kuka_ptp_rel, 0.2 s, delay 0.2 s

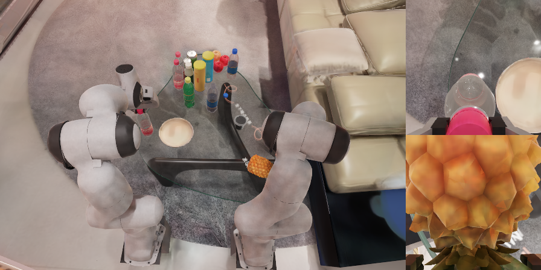R joints 4 15 -28 -152 13 134 -52, 275 -379 51, -43 24 -87, 76 -42 -50, 78. L joints 4 5 4 -132 -1 136 45, 515 319 211, -1 0 -100, 15 -99 0, 30. Camera -181 -21 1175, 51 2 -86, 4 -100 0

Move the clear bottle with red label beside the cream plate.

R: GRIP(78.0)
L: PTP_REL {A1 0.07, A2 -0.01, A3 -0.06, A4 0.07, A5 0.01, A6 -0.02, A7 0.01}
L: GRIP(19.1)
